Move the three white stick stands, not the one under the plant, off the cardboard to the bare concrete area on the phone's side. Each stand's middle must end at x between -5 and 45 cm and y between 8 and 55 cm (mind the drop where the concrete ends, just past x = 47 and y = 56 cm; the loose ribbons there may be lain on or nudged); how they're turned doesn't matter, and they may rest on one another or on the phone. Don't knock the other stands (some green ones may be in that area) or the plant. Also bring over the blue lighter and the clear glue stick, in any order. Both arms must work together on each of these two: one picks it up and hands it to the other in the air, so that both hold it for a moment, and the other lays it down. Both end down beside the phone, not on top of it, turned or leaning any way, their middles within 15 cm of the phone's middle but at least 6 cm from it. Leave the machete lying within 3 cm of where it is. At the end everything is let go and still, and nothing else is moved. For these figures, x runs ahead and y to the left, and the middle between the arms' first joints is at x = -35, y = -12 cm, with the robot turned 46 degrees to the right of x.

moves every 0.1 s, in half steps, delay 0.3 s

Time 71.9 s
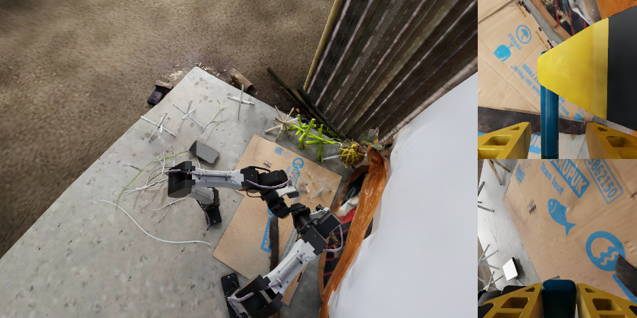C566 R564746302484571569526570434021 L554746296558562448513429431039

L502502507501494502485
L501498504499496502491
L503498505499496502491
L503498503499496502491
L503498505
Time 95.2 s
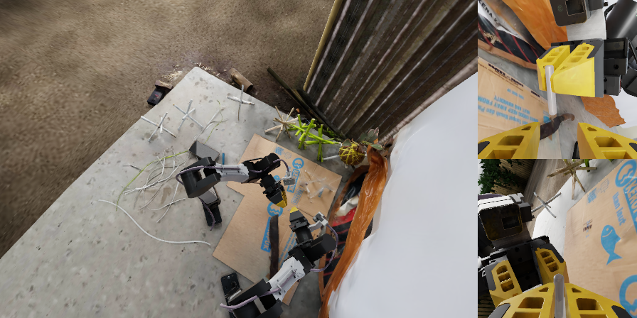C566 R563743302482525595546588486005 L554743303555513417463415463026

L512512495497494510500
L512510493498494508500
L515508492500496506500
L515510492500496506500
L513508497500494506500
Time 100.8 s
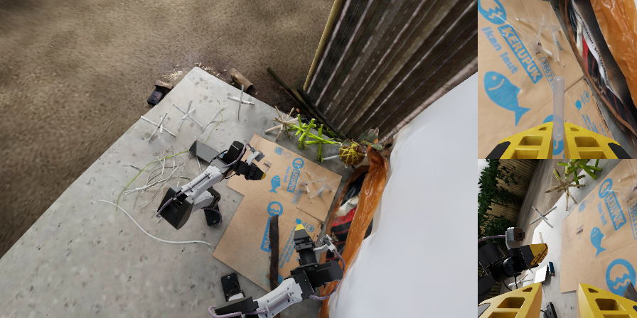C566 R567737283494524597544588481025 L536753341589544487526428436005

L462520564517478519495
L455524566516478525495
L458522561514480523495
L453522564516482525495
L446526566513480527495
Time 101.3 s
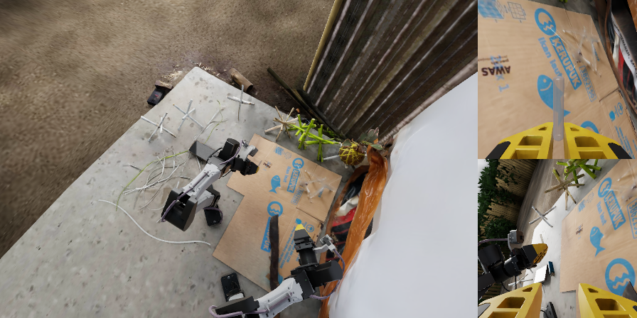C566 R567737283494524597544588481025 L529758352584555504544437436005

L448526562513482527495
L446526562511484528495
L441526563508486531495
L441526563508486531495
L439526564507490533495
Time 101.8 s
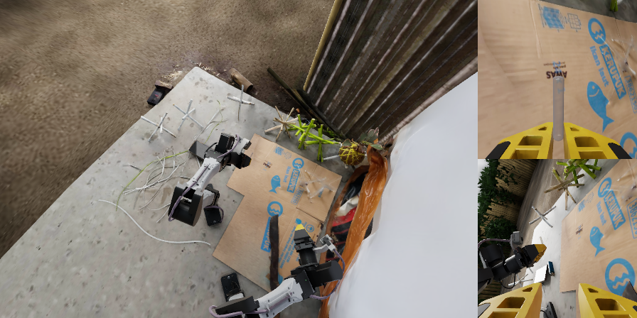C566 R567737283494524597544588481025 L520763364572566518562450440005

L434526565505490535495
L434526565505492535495
L432526564503494534495
L431528562501498535495
L432528560499498535495
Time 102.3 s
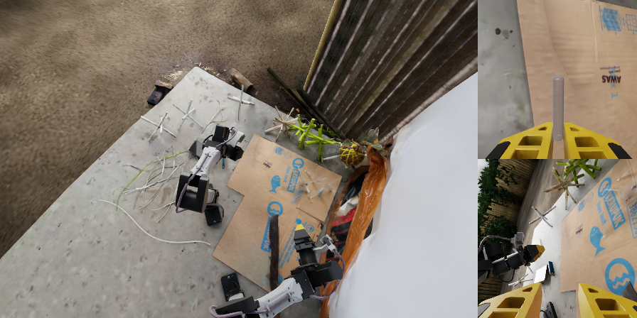C566 R567737283494524597544588481025 L509767377556579525575464445005

L428526559497500534495
L424526558495502534495
L425526554495502534495
L424526552493504533495
L422528549490504535496
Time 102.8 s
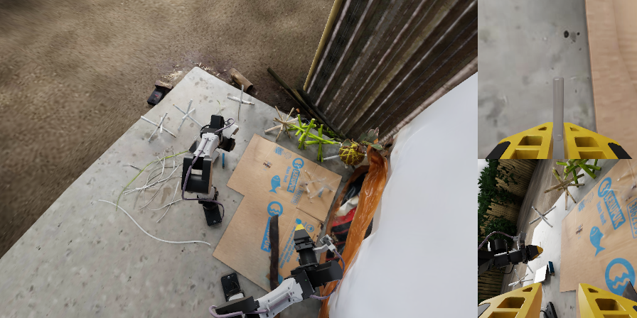C566 R567737283494524597544588481025 L497771389538589524582479447005

L423528547491504533495
L444522528494504523496
L456530517495504519495
L463538513494502515495
L465544513494500513495
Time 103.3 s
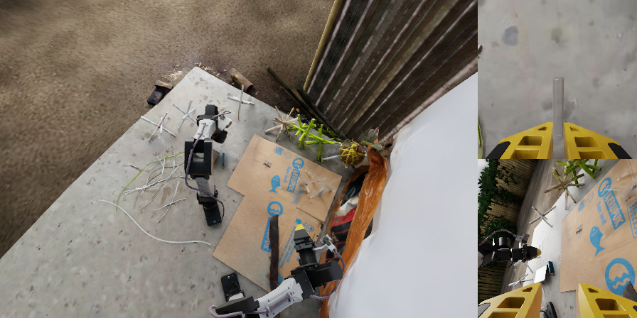C566 R567737283494524597544588481025 L484775400521596519584493446005

L468540512495500511495
L475526508497500510495
L482522505498500506495
L488522505
L489528501
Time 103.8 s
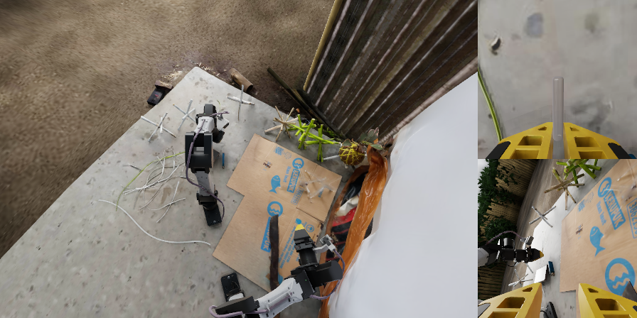C566 R567737283494524597544588481025 L479781402513598516583497444005

L490526497
L490528491495496503495
L491532489495496503496
L489536487493496502496
L491536481491496502495
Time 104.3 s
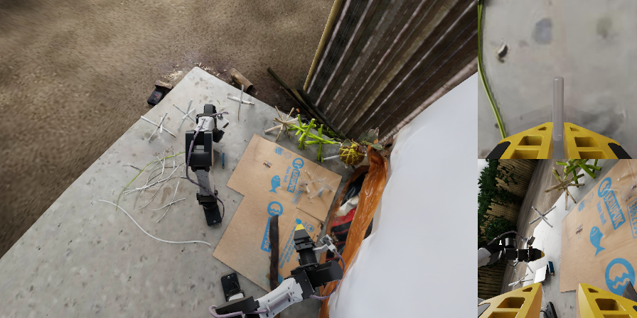C566 R567737283494524597544588481025 L478783405512598518582500443005

L492534477489496501495
L492528477491496502496
L492528477491496502495
L492528477491496502496
L492528475489496501495
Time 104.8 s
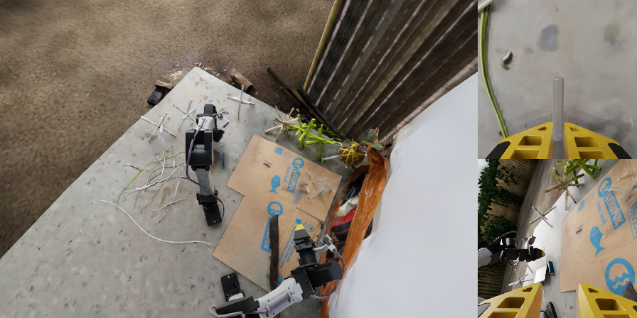C566 R567737283494524597544588481025 L478784406512597519582501443005

L493524479492496500514
L493514488496498501513
L495506495498498499510
hold
hold
hold
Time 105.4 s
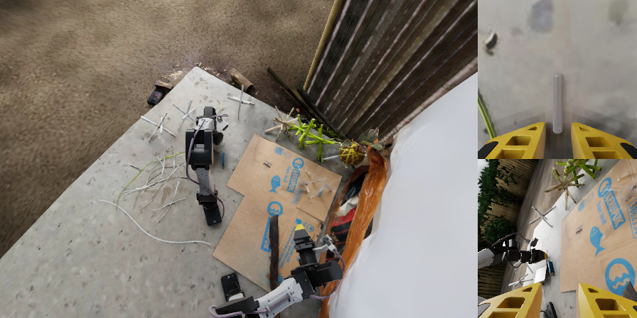C566 R567737283494524597544588481025 L477787403511598515583499444017

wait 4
L498466499
L498428499
L498388506502500501511
L502352532516500500511
L500334544525500501517
L502338538523500500512
